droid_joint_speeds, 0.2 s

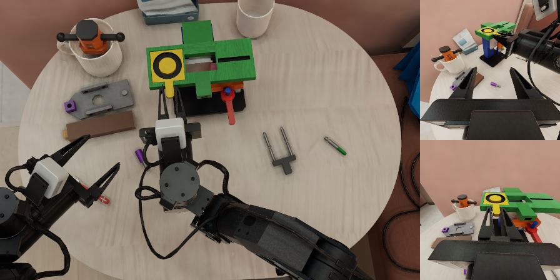R joints 55 142 -84 -63 -53 -4, 437 78 182, 100 5 1, 5 -100 0, 14. L joints -5 98 -14 -71 -38 11, 342 199 176, 72 -67 -20, -68 -73 -1, 69. Camera 159 26 910, 26 -1 -97, -6 -100 0

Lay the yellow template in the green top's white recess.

[0.02, 0.00, 0.04, -0.05, -0.01, 0.00, 0.73, 0.03, -0.10, -0.11, 0.39, 0.04, -0.10, 0.64]
